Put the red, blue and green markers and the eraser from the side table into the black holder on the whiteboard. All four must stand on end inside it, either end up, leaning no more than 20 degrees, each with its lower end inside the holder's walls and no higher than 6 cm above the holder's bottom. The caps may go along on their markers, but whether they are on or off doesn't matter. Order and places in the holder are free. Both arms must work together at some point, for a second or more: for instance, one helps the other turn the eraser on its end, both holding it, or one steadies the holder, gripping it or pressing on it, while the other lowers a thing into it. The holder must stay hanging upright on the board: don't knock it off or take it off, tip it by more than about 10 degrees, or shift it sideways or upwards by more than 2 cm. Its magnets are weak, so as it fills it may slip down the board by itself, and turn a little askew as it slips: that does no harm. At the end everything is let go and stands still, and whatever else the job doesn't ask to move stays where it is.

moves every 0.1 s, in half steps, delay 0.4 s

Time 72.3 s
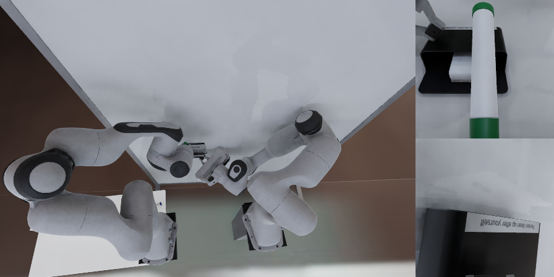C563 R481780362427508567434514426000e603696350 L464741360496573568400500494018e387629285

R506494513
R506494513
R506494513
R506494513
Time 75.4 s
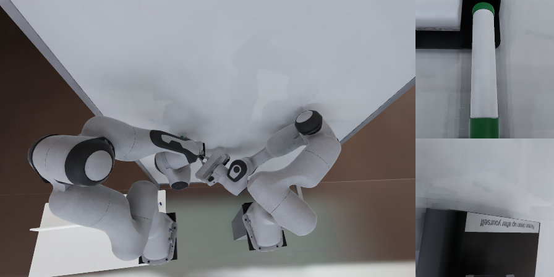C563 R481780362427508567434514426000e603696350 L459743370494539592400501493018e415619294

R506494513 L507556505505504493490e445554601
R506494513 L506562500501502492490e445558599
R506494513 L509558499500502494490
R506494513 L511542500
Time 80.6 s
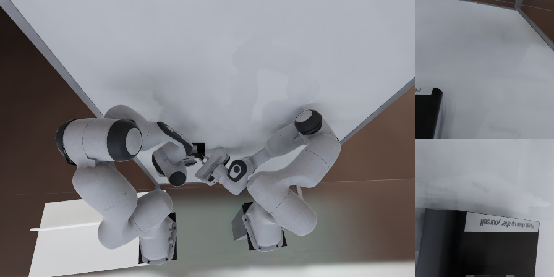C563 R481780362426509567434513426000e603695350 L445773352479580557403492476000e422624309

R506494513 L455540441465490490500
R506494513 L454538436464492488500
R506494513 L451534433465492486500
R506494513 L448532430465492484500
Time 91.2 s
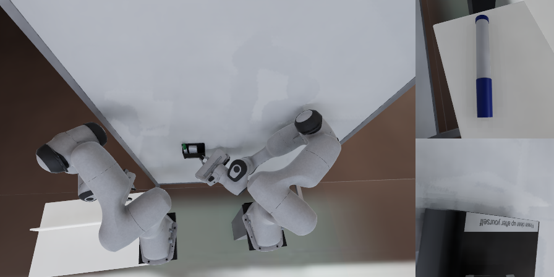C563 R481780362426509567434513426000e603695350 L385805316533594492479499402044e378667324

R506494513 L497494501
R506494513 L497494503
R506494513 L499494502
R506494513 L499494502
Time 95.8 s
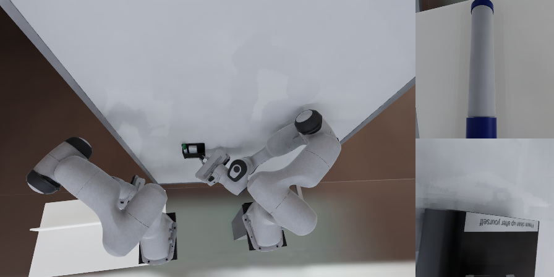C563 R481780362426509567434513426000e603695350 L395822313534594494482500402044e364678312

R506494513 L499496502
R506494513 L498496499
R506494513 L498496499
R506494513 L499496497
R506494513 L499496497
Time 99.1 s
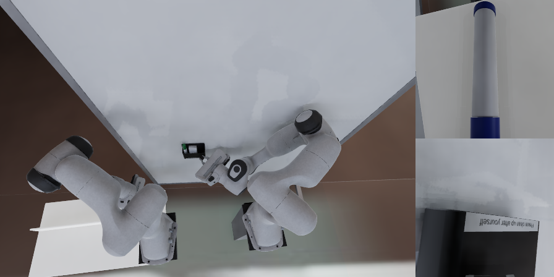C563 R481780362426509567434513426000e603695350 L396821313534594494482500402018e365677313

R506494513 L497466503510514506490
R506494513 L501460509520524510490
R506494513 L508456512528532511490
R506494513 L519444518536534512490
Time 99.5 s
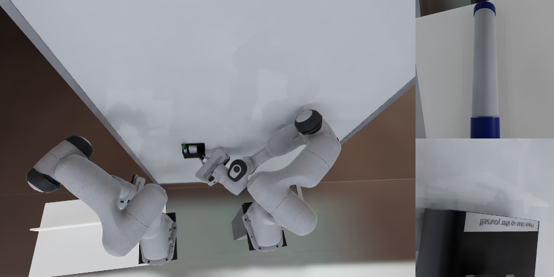C563 R481780362426509567434513426000e603695350 L396819313534594494482500402018e365675312

R506494513 L528436522540536514490
R506494513 L543428532541536516490
R506494513 L556424544539536520490
R506494513 L568420557536536523490
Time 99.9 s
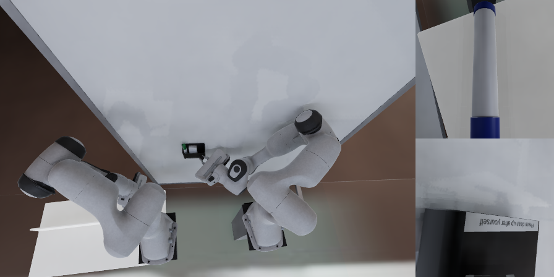C563 R481780362426509567434513426000e603695350 L398815317527596499469507405018e362669303

R506494513 L576420569534538527490
R506494513 L574426568530534527490
R506494513 L566434565528530526490e516464491
R506494513 L555442557525524523490e515472495
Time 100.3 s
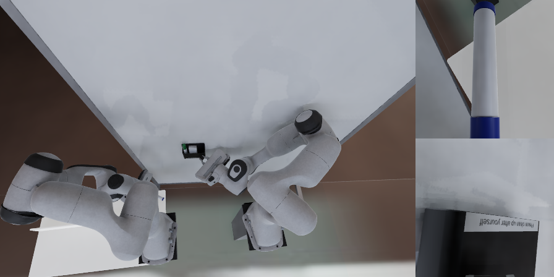C563 R481780362426509567434513426000e603695350 L406805323518597513453521414018e359663287

R506494513 L550448552523522522490
R506494513 L548452552524522520490
R506494513 L546456551524520520490
R506494513 L554456554524522520490
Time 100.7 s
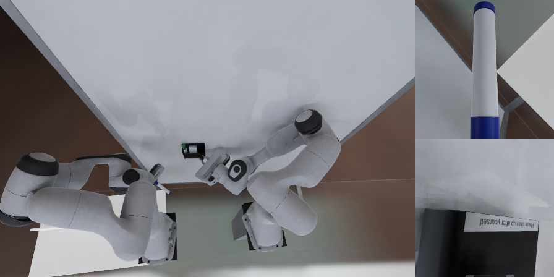C563 R481780362426509567434513426000e603695350 L419795333508597523436523427018e361658286

R506494513 L560458554524524520490
R506494513 L562460555522524520490
R506494513 L569460554523524518490
R506494513 L571458554523524518490
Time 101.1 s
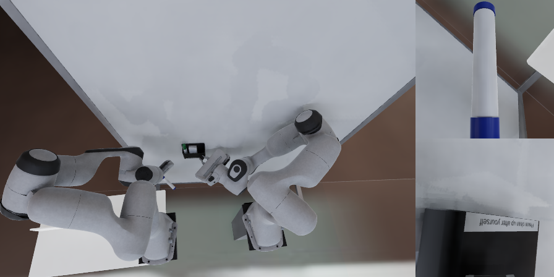C563 R481780362426509567434513426000e603695350 L428789340501595532426522436018e363655290

R506494513 L569458549523522518490
R506494513 L569454547523522518490e566456567
R506494513 L571450544523522518490e575450565
R506494513 L569450543523522518490
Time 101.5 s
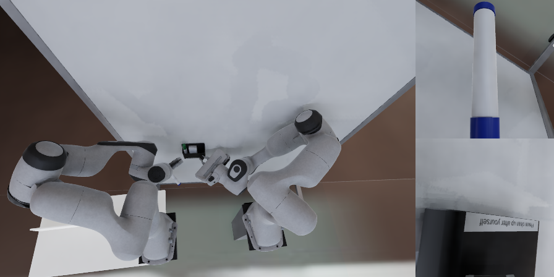C563 R481780362426509567434513426000e603695350 L439784346496591541416520449018e367654298

R506494513 L579434545527524519490
R506494513 L589422547530528523490
R506494513 L594406546536528523490e616414527
R506494513 L594396544537530526490e627404510
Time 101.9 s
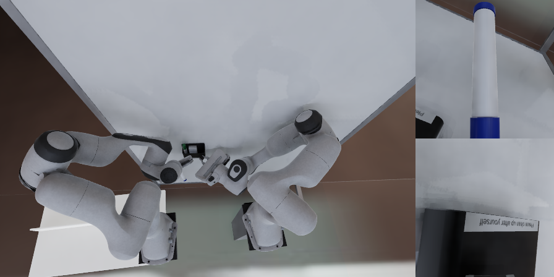C563 R481780362426509567434513426000e603695350 L450778351494586551409516462018e375650307

R506494513 L587388541541528527490
R506494513 L579380538543526528490
R506494513 L564384534540522525490
R506494513 L553390530536520523490e583420434
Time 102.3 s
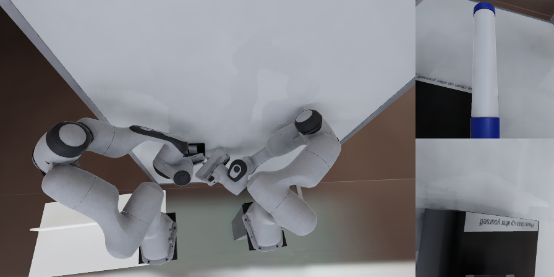C563 R481780362426509567434513426000e603695350 L465767355493577564403510477018e387642312

R506494513 L534408527530516521490e560438436
R506494513 L521420528525512519490
R506494513 L505448526514506512490
R506494513 L499468523508502507490
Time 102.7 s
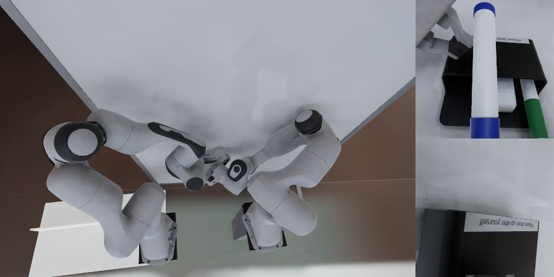C563 R481780362426509567434513426000e603695350 L477750358493561579400502491018e401631309

R506494513 L496480520
R506494513 L499484519
R506494513 L501484520
R506494513 L501484518
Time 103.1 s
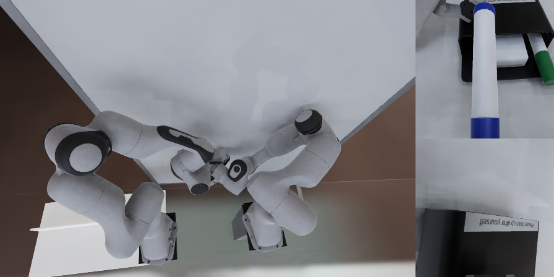C563 R481780362426509567434513426000e603695350 L480742359494552585400495496018e407624303

R506494513 L501486518
R506494513 L505488515
R506494513 L506492511
R506494513 L509496506
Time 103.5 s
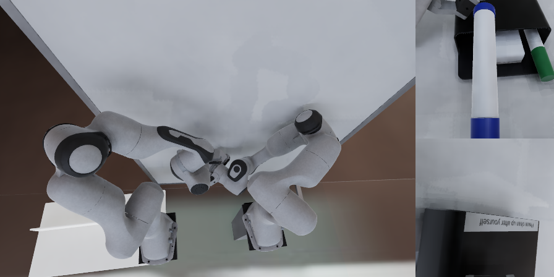C563 R481780362426509567434513426000e603695350 L479741360493551586400493496018e407624302

R506494513 L506500502
R506494513 L504502500
R506494513
R506494513
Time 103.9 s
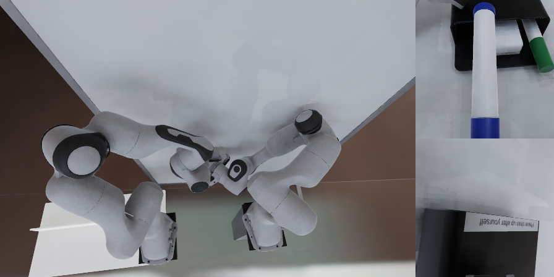C563 R481780362426509567434513426000e603695350 L479740362492550586400493495018e407624302

R506494513
R506494513
R506494513 L504502500505500498490
R506494513 L506502502512500498490
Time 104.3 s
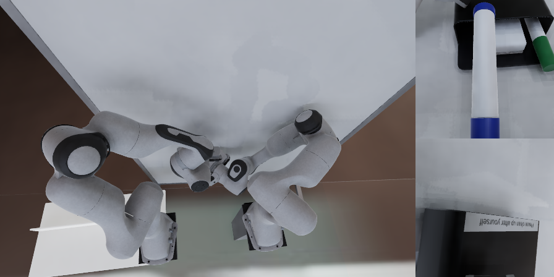C563 R481780362426509567434513426000e603695350 L480740362493551586400494495018e407624302

R506494513 L511500504518500499490
R506494513 L517500507527502498490
R506494513 L520498515531502497490e604474499
R506494513 L521496523534504496490e624468492
R506494513 L516494541531504497490
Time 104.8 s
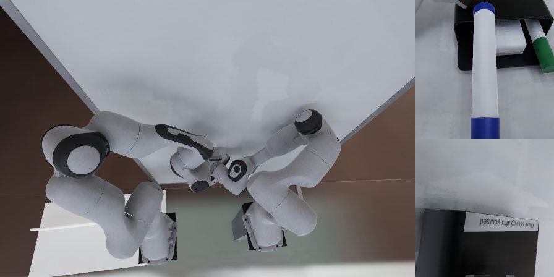C563 R481780362426509567434513426000e603695350 L480740362492550586400493495018e408624303

R506494513 L511488554529506499490
R506494513 L507486559524504499490
R506494513 L504486553520504499490
R506494513 L505492541516504498490
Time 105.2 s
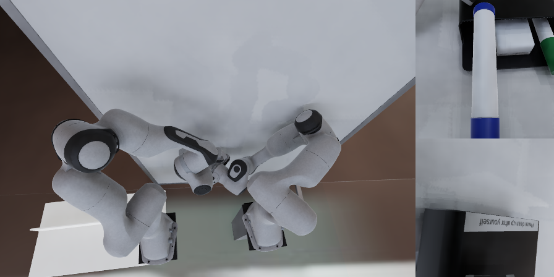C563 R481780362426509567434513426000e603695350 L482742363492544589400495494018e414624306

R506494513 L508498529512504496490e539494499
R506494513 L510504519512506496490e536498506
R506494513 L513508512513506494490
R506494513 L511514509513506494490
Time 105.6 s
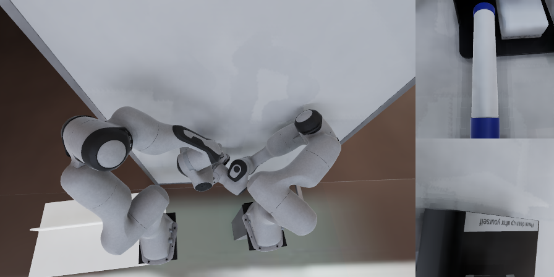C563 R481780362426509567434513426000e603695350 L481742370491539592400493493018e421623308

R506494513 L512520507511504494490
R506494513 L517534507510504491490
R506494513 L521546506508504490490
R506494513 L523552507508502490490e511558580
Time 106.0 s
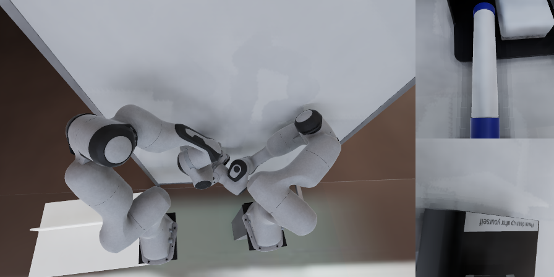C563 R481780362426509567434513426000e603695350 L481745371491538592401492494018e423625311

R506494513 L525550508506502490490e513556574
R506494513 L525542508508502490490
R506494513 L523522512508502490490
R506494513 L521514513510502491490
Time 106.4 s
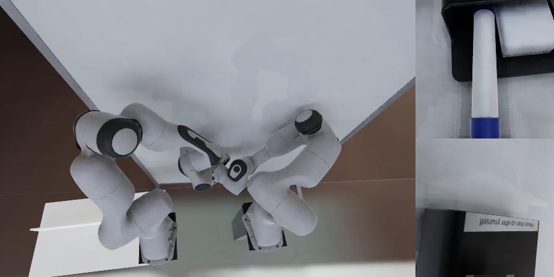C563 R481780362426509567434513426000e603695350 L481752371492537592401491495018e424630318

R506494513 L518508514511502489490
R506494513 L518506514513502490490
R506494513 L516506513513502490490
R506494513 L519502512511504489490e524508510
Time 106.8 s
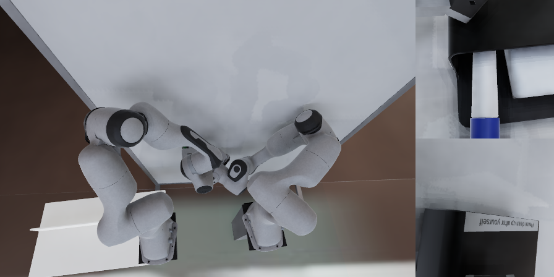C563 R481780362426509567434513426000e603695350 L482759370491539592401491494018e424636326

R506494513 L519502512511504489490e527506509
R506494513 L518500514511504489490
R506494513 L518496514513504490490
R506494513 L518492514513502490490
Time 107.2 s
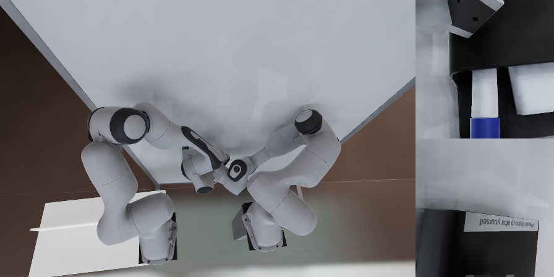C563 R481780362426509567434513426000e603695350 L482762370491539592401491494018e425639329

R506494513 L516488513511502489490
R506494513 L516488513511502489490
R506494513 L516488513511502489490
R506494513 L516488513511502489490
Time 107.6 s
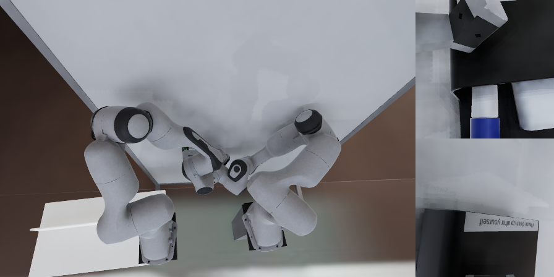C563 R481780362426509567434513426000e603695350 L482764370491538592401491495018e426640330

R506494513 L513490512510502491490
R506494513 L510492508507502494514
R506494513 L505496504503502497511
R506494513 L501498503501500498511
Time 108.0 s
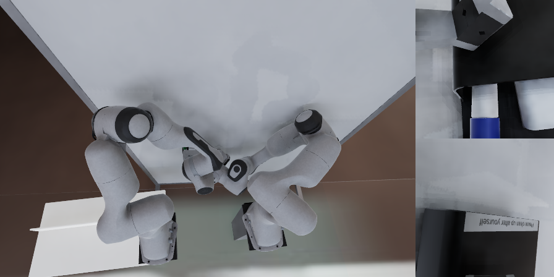C563 R481780362426509567434513426000e603695350 L483763371492537593400493495018e427640330

R506494513 L497498501
R506494513
R506494513
R506494513
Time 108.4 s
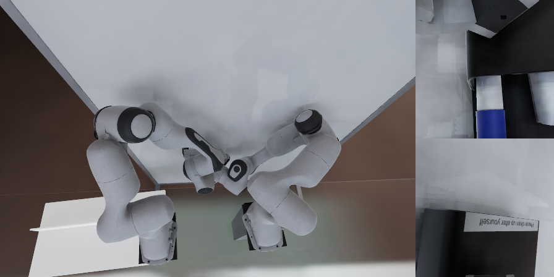C563 R481780362426509567434513426000e603695350 L485762372494534594400496495029e428641331

R506494513
R506494513
R506494513
R506494513
R506494513
R506494513
R506494513
R506494513
R506494513
R506494513
R506494513
R506494513
R506494513
R506494513 L502492484
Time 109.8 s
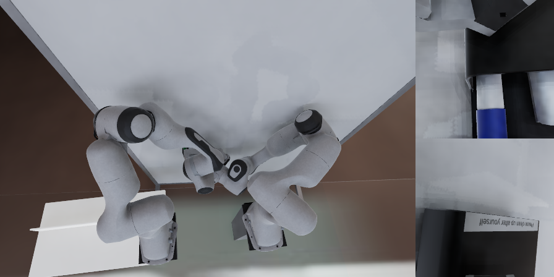C563 R481780362426509567434513426000e603695350 L484762372494534594400496495029e428640330

R506494513 L502484468
R506494513 L500480457494498500500
R506494513 L493478452488494497500
R506494513 L475484455476488495500
R506494513 L458494464467482491500e481440434
R506494513 L434506467461480489483e472440431
R506494513 L419514470460478488483
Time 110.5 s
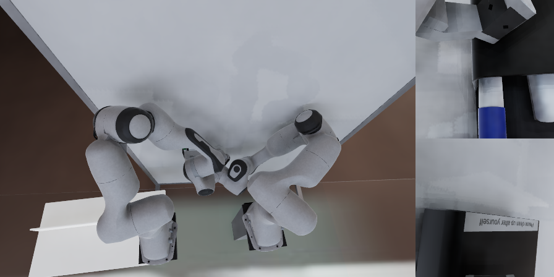C563 R481780362426509567434513426000e603695350 L485762368493538592400497494029e427639329

R506494513 L408522465460478486500
R506494513 L406526460462478487507
R506494513 L424522465470482490500e477472456
R506494513 L426524464472484489500e483478463
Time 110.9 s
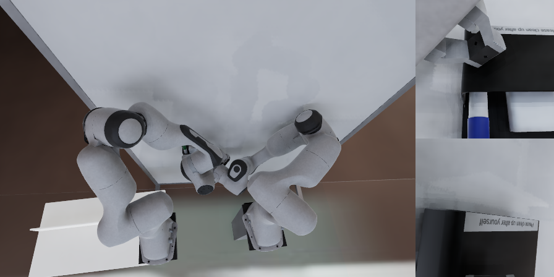C563 R481780362426509567435513426000e603695350 L479763363489556582401500486005e422634323

R506494513 L429526463472486489500
R506494513 L426526464474486490500
R506494513 L421528462475486488500
R506494513 L417530460476486486500
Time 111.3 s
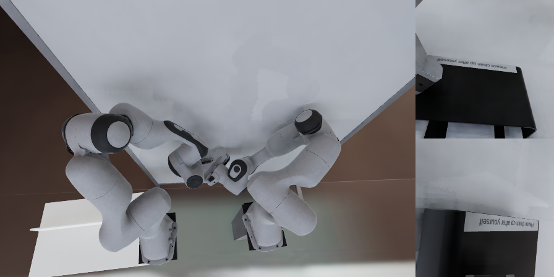C563 R481780362426509567435513426000e603695350 L467768358486572568403504477011e415630316

R506494513 L416532458474486485500
R506494513 L417532456474484483500e461502480
R506494513 L418532452476486484500e457506483
R506494513 L421530451477486482500
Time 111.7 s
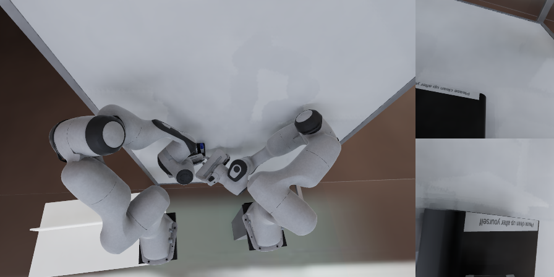C563 R481780362426509567435513426000e603695350 L456773353487582555405506469011e409629313

R506494513 L444520467484488487500
R506494513 L448520464484488485500
R506494513 L447524461484488485500
R506494513 L439528454481486482500
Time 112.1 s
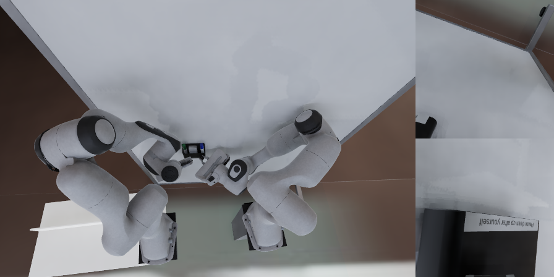C563 R481780362426509567435513426000e603695350 L443778345491590542409509460011e402630310

R506494513 L450526463485488483500
R506494513 L451528461486486481500
R506494513 L451530456485486479500
R506494513 L444534452484484476500
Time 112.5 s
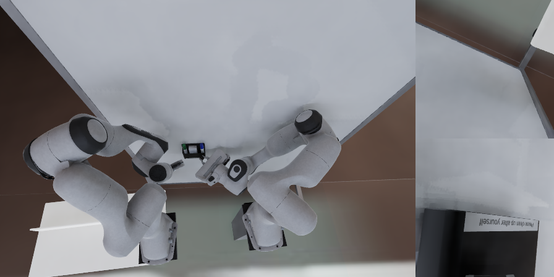C563 R481780362426509567435513426000e603695350 L433780339494594533412511453011e397631306

R506494513 L456530465489488480500e415546466
R506494513 L455530462489488478500e407550452
R506494513 L455530456490488477500
R506494513 L447532444489484474500
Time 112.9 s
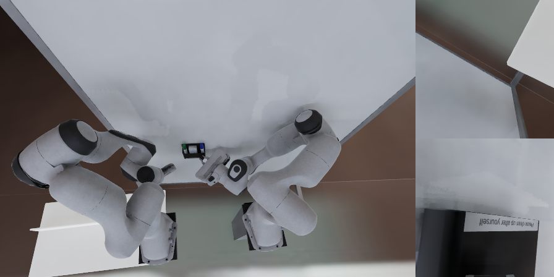C563 R481780362426509567435513426000e603695350 L425782330499597524418513445011e390633302

R506494513 L457530457491488479500
R506494513 L458530453494488478500e420554425
R506494513 L460528449494486476500e423556413
R506494513 L456530439495482474500
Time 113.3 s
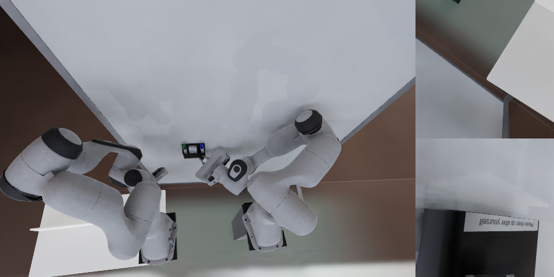C563 R481780362426509567435513426000e603695350 L417784322507598518425517436011e381636294

R506494513 L461528452496484479500
R506494513 L462528450500482478500
R506494513 L463530448502482479500e451556403
R506494513 L458530438504480478500e454558393
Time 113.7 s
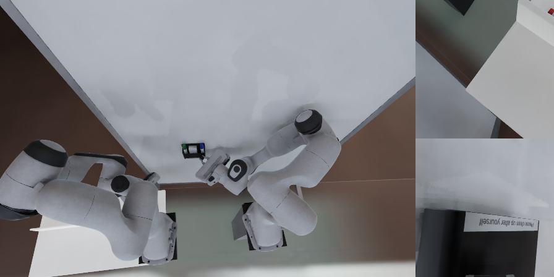C563 R481780362426509567435513426000e603695350 L410786313515598515432521430011e373640284

R506494513 L466528450505484483500
R506494513 L464532445507480483500
R506494513 L465536443510478485500
R506494513 L459540436513476484500e480564382
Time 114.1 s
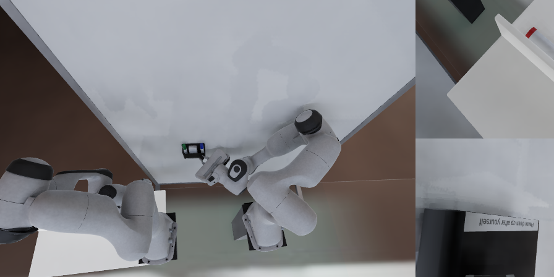C563 R481780362426509567435513426000e603695350 L404788304522596516442526423011e368644271

R506494513 L468536451512482487500
R506494513 L467540443513480490500
R506494513 L465544443512476492500
R506494513 L460546439514474493500
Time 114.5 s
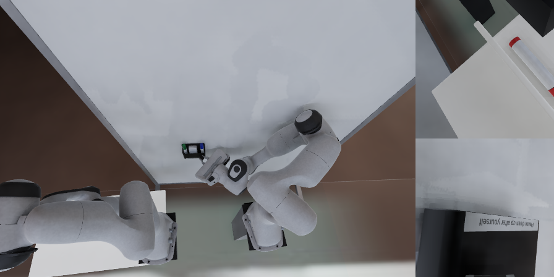C563 R481780362426509567435513426000e603695350 L399790295527594522455532417011e366649257

R506494513 L468540451513482494500
R506494513 L470542451512484496500
R506494513 L475540455512486496500
R506494513 L476538458512488498500
